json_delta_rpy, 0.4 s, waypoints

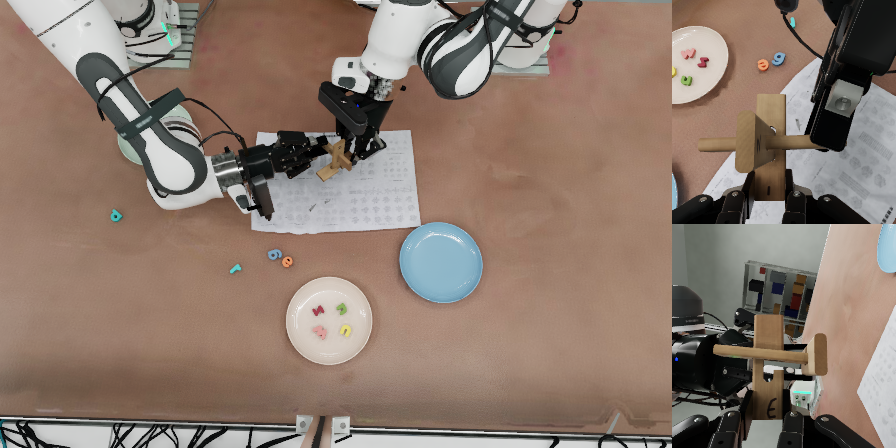R 429 -10 220, -33 94 -3, 17 3 -99, 27. L 438 48 189, 36 -27 -89, -77 -63 -12, 28. Camera 876 25 1043, -31 0 -95, -1 100 0

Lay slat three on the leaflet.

{"right": {"position": {"x": -6.1, "y": -3.6, "z": 20.1}, "rotation": {"roll": -1.1, "pitch": 1.0, "yaw": -0.9}, "grip": 0.00}, "left": {"grip": 0.00}}
